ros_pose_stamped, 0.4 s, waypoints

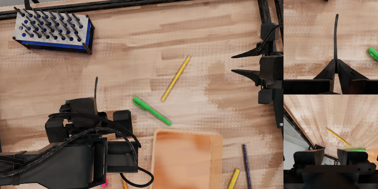R 124 -268 117, 24 75 -61, -94 3 -34, 30. L 37 108 115, 49 0 -87, -1 -100 -1, 3. Camera 5 -8 699, 11 -1 -99, -11 -99 0
right_pose: {position: {x: 0.1241, y: -0.2678, z: 0.1172}, orientation: {x: -0.676, y: 0.592, z: 0.172, w: 0.404}}
right_gripper: {position: 0.0298}
left_pose: {position: {x: 0.0371, y: 0.1077, z: 0.1148}, orientation: {x: -0.967, y: 0.006, z: -0.253, w: 0.004}}
left_gripper: {position: 0.0032}

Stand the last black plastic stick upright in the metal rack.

right_pose: {position: {x: 0.1240, y: -0.2677, z: 0.1172}, orientation: {x: -0.676, y: 0.591, z: 0.172, w: 0.405}}
right_gripper: {position: 0.0296}
left_pose: {position: {x: 0.1241, y: 0.1456, z: 0.1938}, orientation: {x: -0.967, y: -0.228, z: -0.104, w: -0.054}}
left_gripper: {position: 0.0000}
